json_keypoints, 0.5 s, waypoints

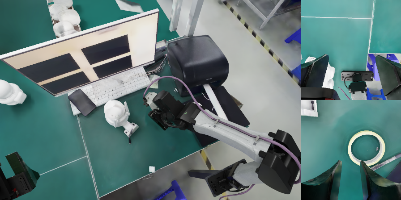R 340 -123 86, 42 25 -87, 50 -87 -1, 33. L 282 354 303, 46 0 -89, 0 -100 1, 87. Camera 172 9 806, 36 -16 -92, -39 -92 1
{"right": {"points": [290.2, -152.7, 190.4, 326.8, -99.4, 85.8, 353.5, -145.7, 85.2]}, "left": {"points": [227.0, 354.0, 410.1, 281.9, 300.1, 303.6, 281.5, 407.1, 303.0]}}

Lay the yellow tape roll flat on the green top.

{"right": {"points": [300.9, -142.4, 169.4, 340.3, -90.6, 65.3, 365.9, -135.4, 65.5]}}
